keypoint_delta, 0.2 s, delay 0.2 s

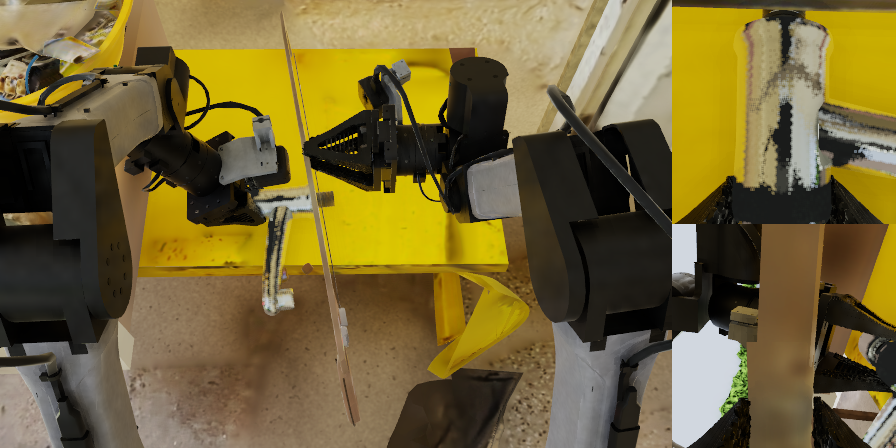R -29 579 413, -100 5 0, 5 98 18, 33. L -112 685 409, 51 86 4, 11 -2 -99, 42. Camera 709, -1 87 49, 100 1 0

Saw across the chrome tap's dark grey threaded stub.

R506528460502534506499470492 L501502500490505542499503459
